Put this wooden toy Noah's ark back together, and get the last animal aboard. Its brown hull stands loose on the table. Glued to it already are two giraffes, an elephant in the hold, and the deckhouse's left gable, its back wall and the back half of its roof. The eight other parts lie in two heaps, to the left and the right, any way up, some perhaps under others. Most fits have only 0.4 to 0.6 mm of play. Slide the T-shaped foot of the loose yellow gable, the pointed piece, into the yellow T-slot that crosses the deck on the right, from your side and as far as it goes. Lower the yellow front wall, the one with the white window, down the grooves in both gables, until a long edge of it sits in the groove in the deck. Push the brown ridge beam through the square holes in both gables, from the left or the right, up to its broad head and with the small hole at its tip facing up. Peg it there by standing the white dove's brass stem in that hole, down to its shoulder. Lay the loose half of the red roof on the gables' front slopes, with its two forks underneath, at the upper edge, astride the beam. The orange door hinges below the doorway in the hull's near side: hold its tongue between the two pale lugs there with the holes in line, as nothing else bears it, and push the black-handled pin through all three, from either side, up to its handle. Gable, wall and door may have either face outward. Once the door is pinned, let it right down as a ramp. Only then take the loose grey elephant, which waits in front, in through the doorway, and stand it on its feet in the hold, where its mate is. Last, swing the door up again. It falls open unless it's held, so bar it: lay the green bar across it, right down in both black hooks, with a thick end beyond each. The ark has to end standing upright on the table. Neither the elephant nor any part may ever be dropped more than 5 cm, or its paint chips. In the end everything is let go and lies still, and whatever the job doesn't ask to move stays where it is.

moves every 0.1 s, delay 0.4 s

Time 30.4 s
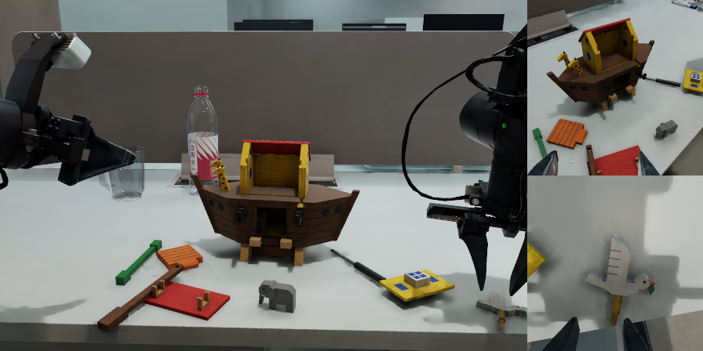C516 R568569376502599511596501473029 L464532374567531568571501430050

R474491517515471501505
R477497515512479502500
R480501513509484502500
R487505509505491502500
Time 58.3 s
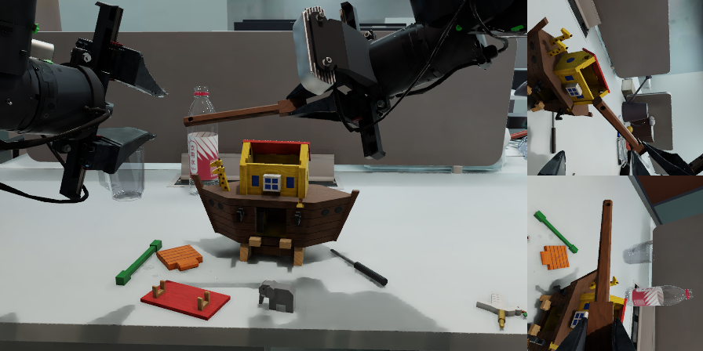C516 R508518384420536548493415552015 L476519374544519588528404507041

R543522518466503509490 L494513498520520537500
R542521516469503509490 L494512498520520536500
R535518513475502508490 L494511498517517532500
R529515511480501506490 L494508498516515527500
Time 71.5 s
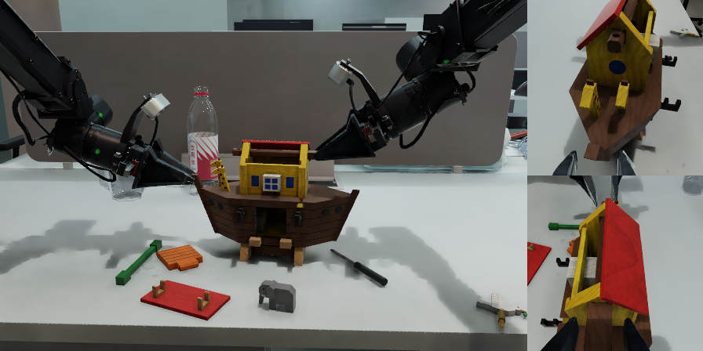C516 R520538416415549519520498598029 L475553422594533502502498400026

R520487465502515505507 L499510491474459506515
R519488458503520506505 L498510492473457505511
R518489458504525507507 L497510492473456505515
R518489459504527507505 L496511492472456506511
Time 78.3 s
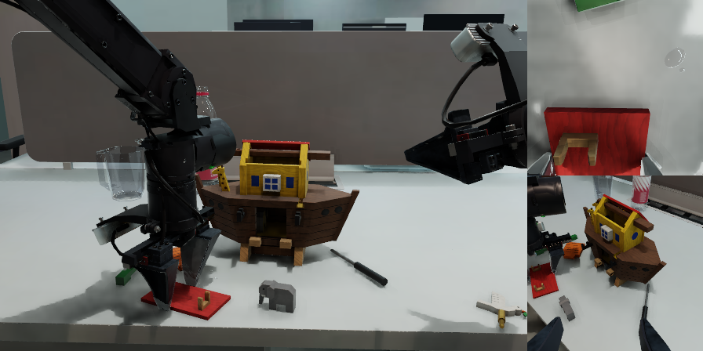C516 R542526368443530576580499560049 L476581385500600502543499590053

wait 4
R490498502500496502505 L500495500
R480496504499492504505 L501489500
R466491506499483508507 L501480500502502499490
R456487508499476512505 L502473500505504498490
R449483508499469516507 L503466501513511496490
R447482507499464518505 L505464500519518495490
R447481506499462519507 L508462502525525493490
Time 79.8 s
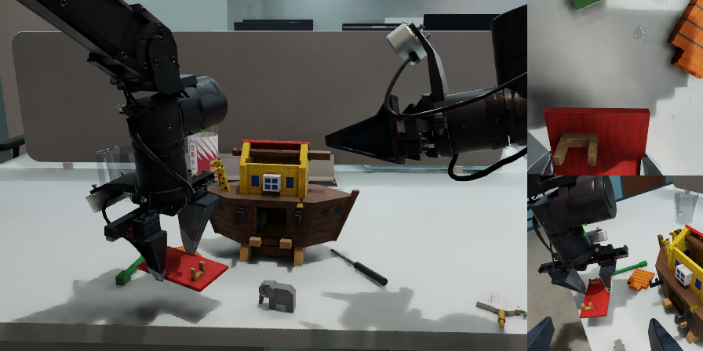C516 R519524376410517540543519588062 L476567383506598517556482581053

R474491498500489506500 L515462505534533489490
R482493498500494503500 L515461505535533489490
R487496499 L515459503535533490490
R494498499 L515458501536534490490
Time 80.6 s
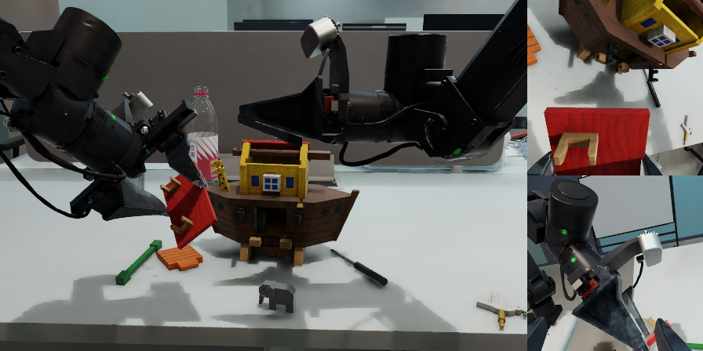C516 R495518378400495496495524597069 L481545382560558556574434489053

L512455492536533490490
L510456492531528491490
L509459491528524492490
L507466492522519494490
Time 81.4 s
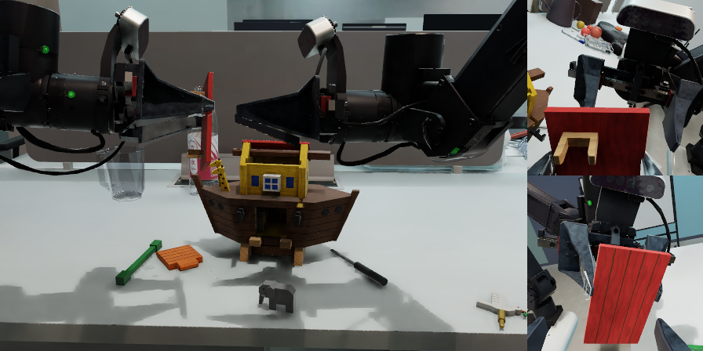C516 R495518378400495496495524597069 L487520380598507519520460410053

L501493497504503499490
L500493497504502499490
L500494497503502499490
L500493497503502499490
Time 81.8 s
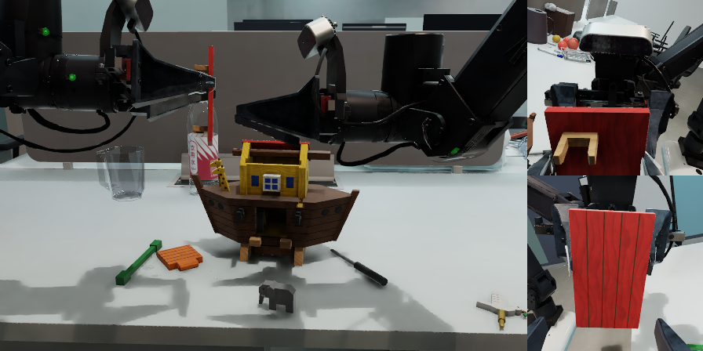C516 R495518378400495496495525597069 L489515379600502508509471405053

L500493497503502499490
L500494498503501499490
L500496499
L500498499
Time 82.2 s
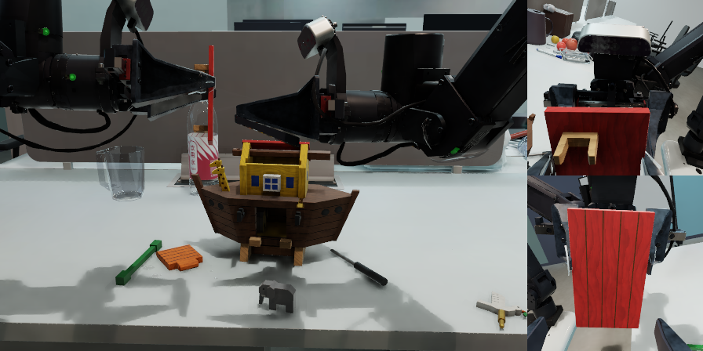C516 R495518378400495496495525597069 L489514379600502508508471405053

hold
hold
hold
hold
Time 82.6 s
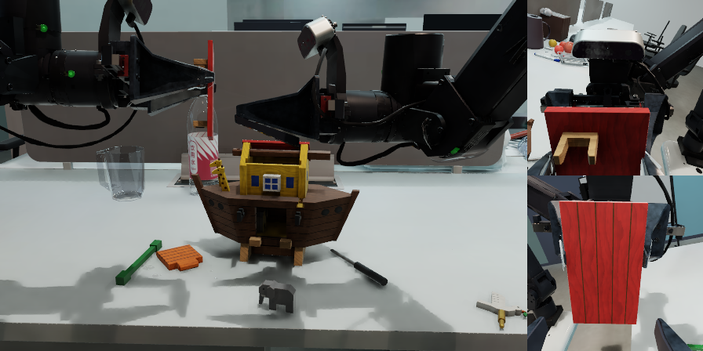C516 R495518378400495496495525597069 L489513378600501507507474404053

R494499499
R488499499
R488500499
R490502501
R492502501
R492502500
R492502500
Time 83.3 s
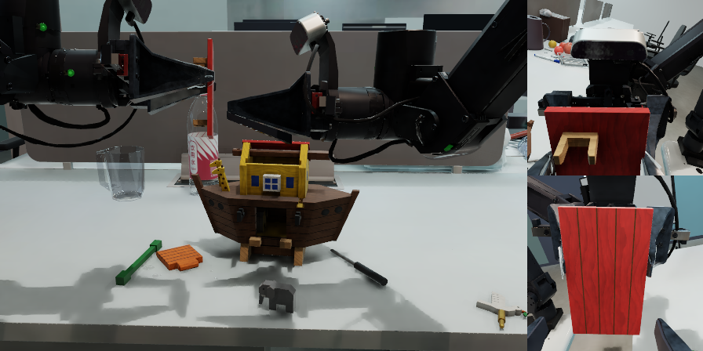C516 R492517378400495496495524597069 L489513378600500507507474404053

R495503501
R495503501
R494502500
R496502500500500500460
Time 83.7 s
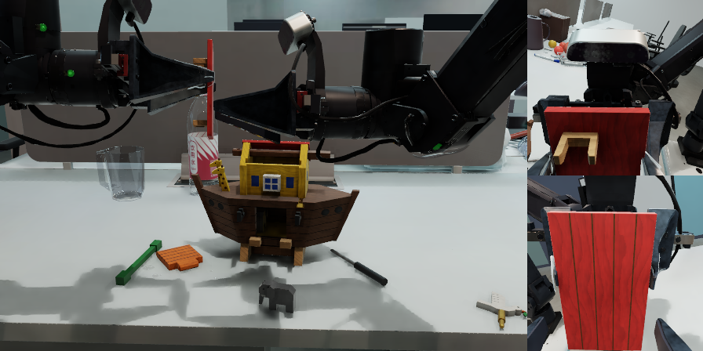C516 R489517378400495496495525597069 L489513378600500507507474404053

R499502501500500500460
R500502501500500500460
R500502500500500500460
R500502500500500500460
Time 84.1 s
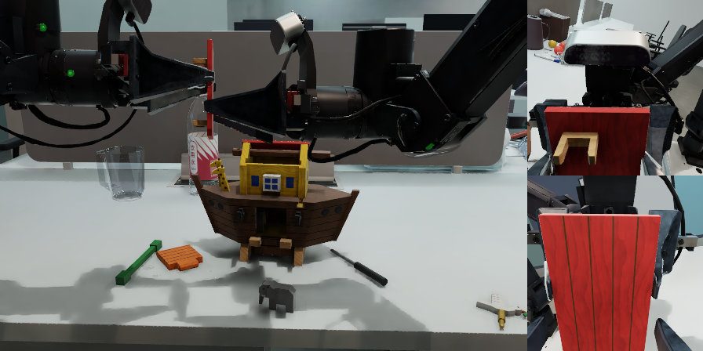C516 R487517378400495496495525597063 L489513378600500507506474404053

R500502500500500500460
hold
hold
hold
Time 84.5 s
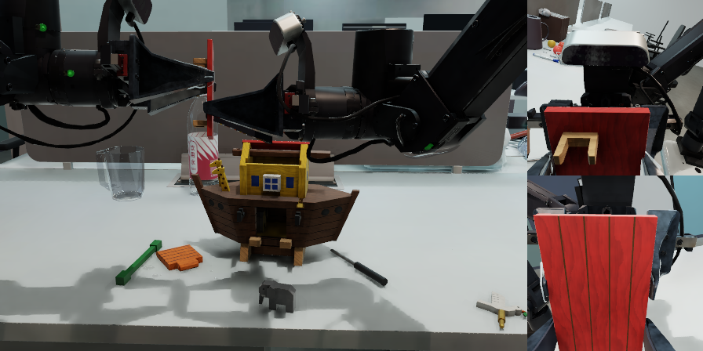C516 R487517378400495497496525597053 L489513378600500506506474404053

hold
R500501500 L500500501500500500514
R500500500 L500500501500500500514
L496500500500500500511
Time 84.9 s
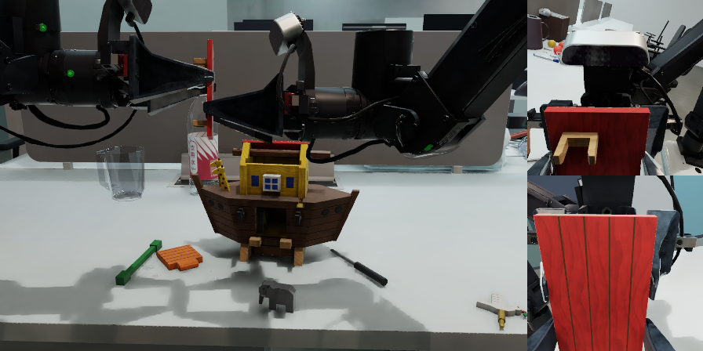C516 R487517378400495497495525597053 L489513378600500506506474404053

L491501498
R506499501 L485502496500499501500
R511500502 L481504494500499502500
R514501506504502494490 L478511493501491507493
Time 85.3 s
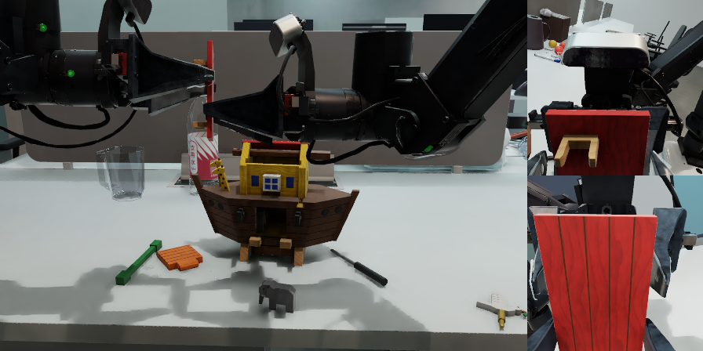C516 R487517378400495497496526597053 L488513378600500507507474404065

R514500510508504488490 L476517492502484511493
R514504515512507478490 L475525492503475516491
R514511518513510472490 L473531493503469519495
R516516519516513464490 L476530494503470519493
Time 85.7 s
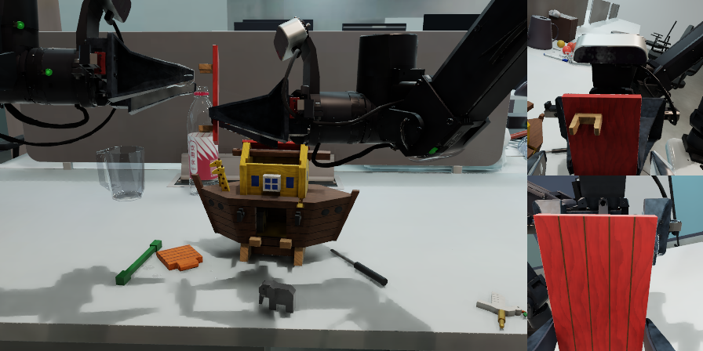C516 R489518379400497498497526597053 L482513378599502512512475404064

R517517519518514460490 L478528495502474517495
R517515519519515458490 L481525497501480513500
R518514520519515458490 L484522497500484510500
R518513521519516458490 L488516497500490506500
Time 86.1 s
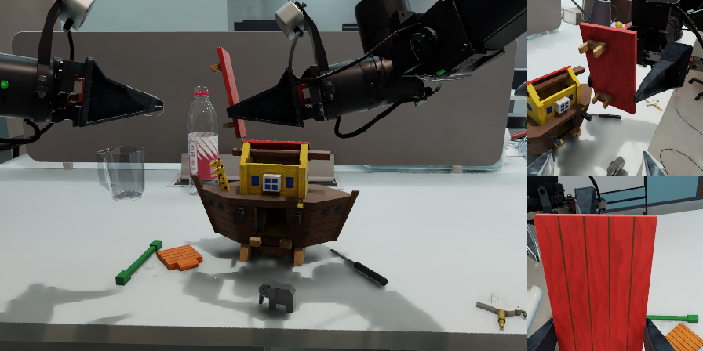C516 R493519386404525511514510598053 L472521375588519544547487413054

R519513522519516458490 L491512498500494504500
R519512523519516459490 L496508499499498503500
R519510524519516461490 L499505499
R518508523516514466490 L501503499
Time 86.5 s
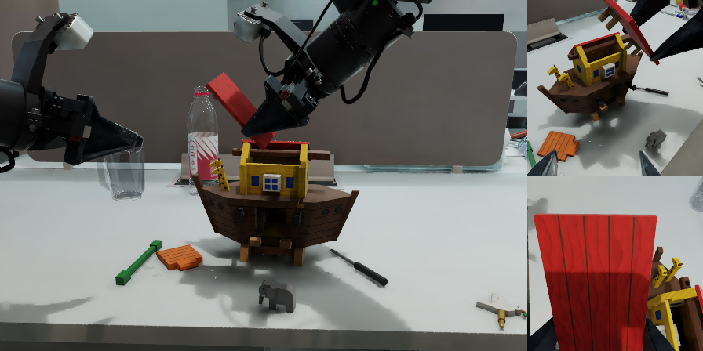C516 R497524393434564538529475592053 L466528374570529565568499427051

R517506522514513471490
R515504519511510479490
R512504517509507484490
R508503513505504492490
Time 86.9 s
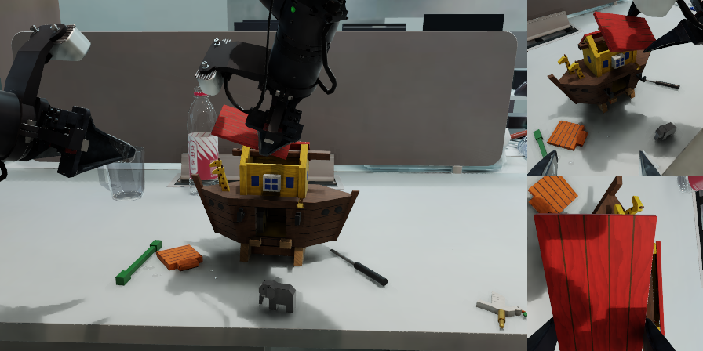C516 R502530401481576562522441578053 L464531374567531568571501430051

R504502510503502497490
R502499507
R501498504
R501497502
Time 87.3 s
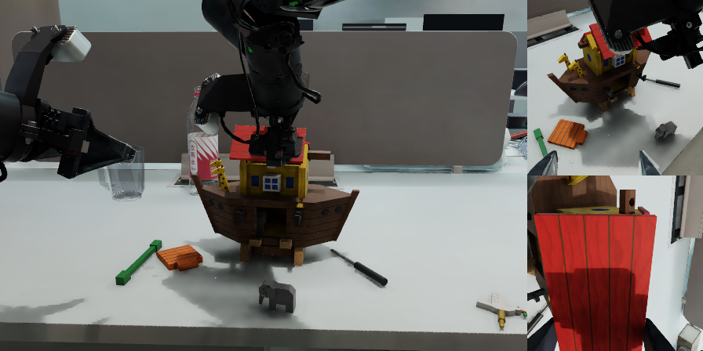C516 R506535408508570571511428569053 L464531374566531568571501430051

R501498502
R502498502
R502498502
R501498501
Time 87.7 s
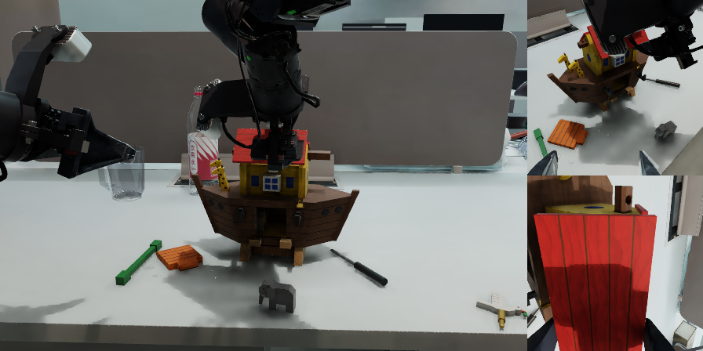C516 R506535409509569572511427568053 L464531374566531568571501430051

R500498501
hold
hold
hold
hold
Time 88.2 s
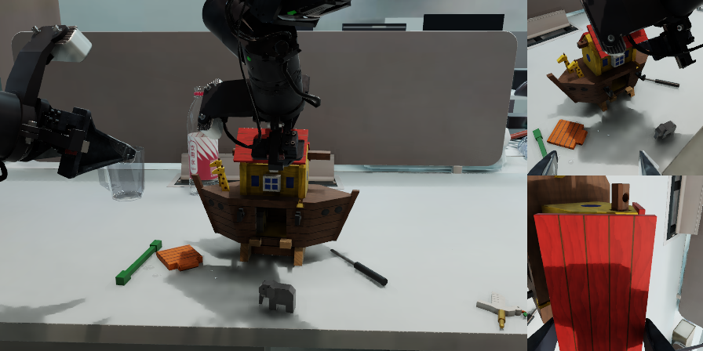C516 R507535410510568572511427567053 L464531374567531568571501430051

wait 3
R501502501
R501504502499500501490
R501504503
R500505503
R498505501
R498504501
R498504500
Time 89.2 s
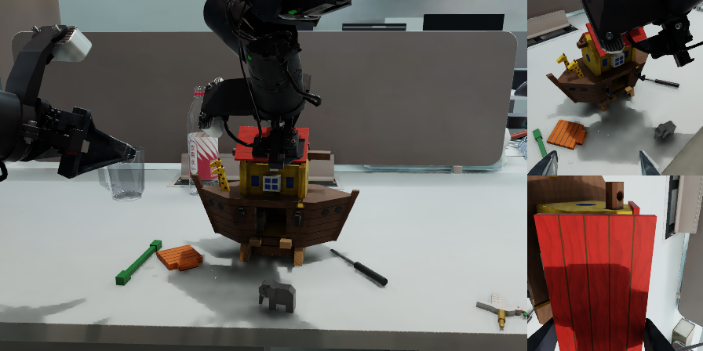C516 R507535411510568573512427567053 L464531374567531568571501430051

R499503500
R499503500
R498503499
R499501499
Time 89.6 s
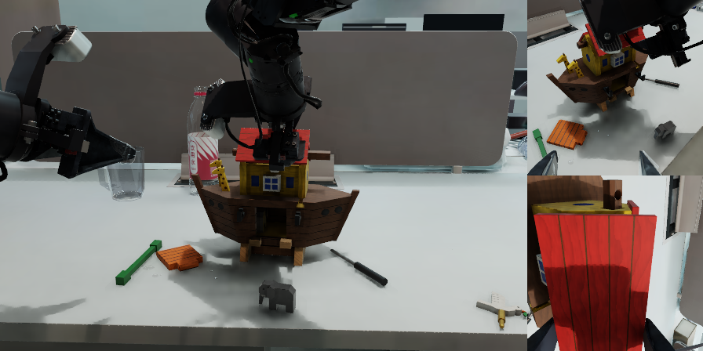C516 R508536411510568573512427567053 L464531374567531568571501430051

hold
hold
hold
hold
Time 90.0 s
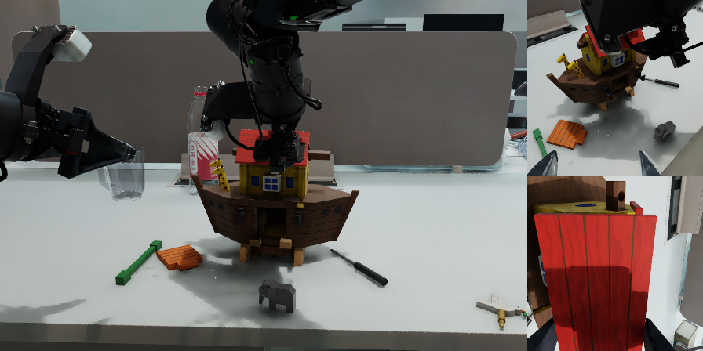C516 R507536411510568572512427567053 L464531374567531568571501430051

R500501502
R500502503
R500502503
R500502502
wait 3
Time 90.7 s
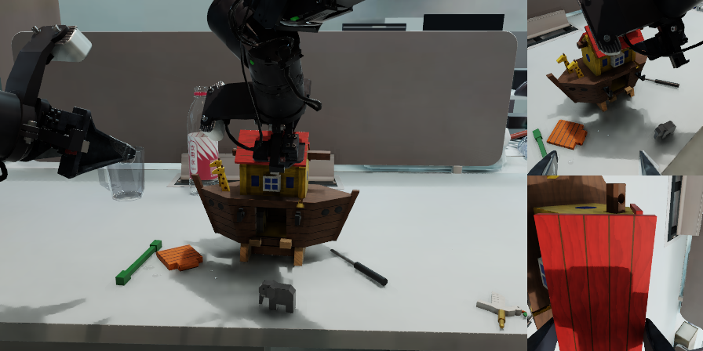C516 R507536412509569572512427568053 L464531374567531568571501430051

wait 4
R500502502
R501504504
R501505505
R501504503
R501504503
R501505504
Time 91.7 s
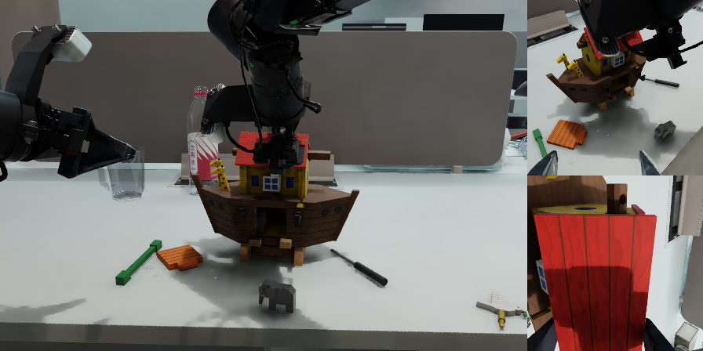C516 R507537412509569572512427568053 L464531374567531568571501430051

R501504503
R500502501
hold
hold
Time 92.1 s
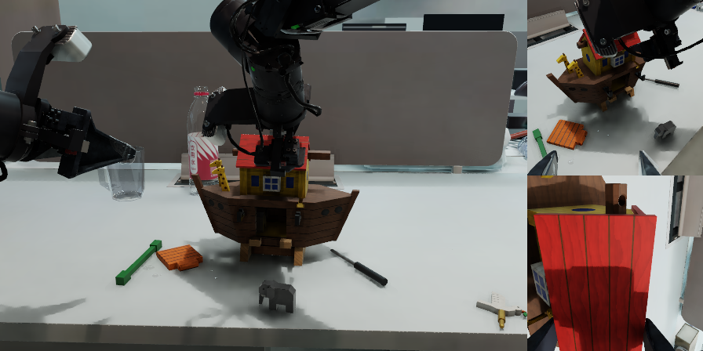C516 R508539414509569572512427568053 L464531374567531568571501430051

R501501501500500500526
R501501501500500500526
R500500499500500500521
R499499497
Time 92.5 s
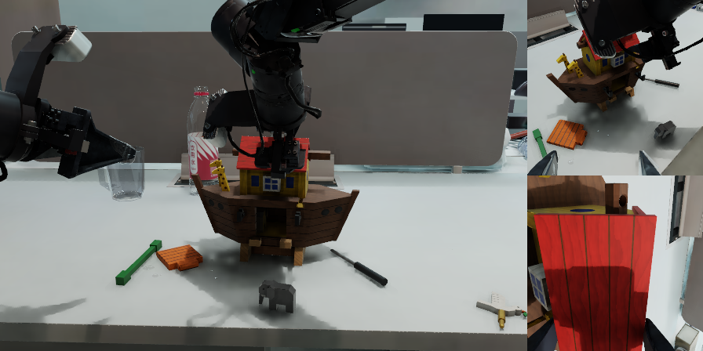C516 R508539414509569572511427568053 L464531374567531568571501430051

R499496494
R499494492
R500488488499501500491
R501481484500502501491
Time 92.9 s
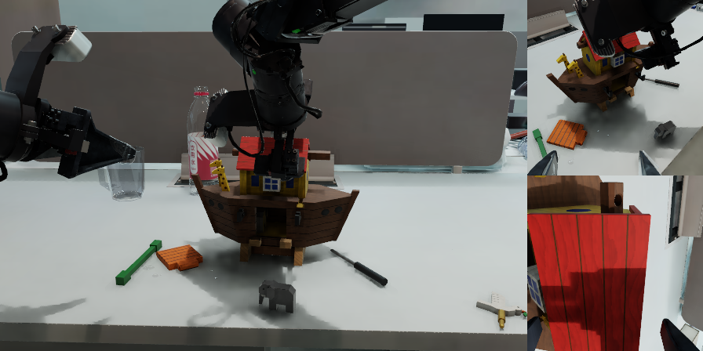C516 R508539415509568572512427567077 L464531374567531568571501430051

R509480478497506503486
R518483473493510504490
R536498473486518507485
R547511474482523510489
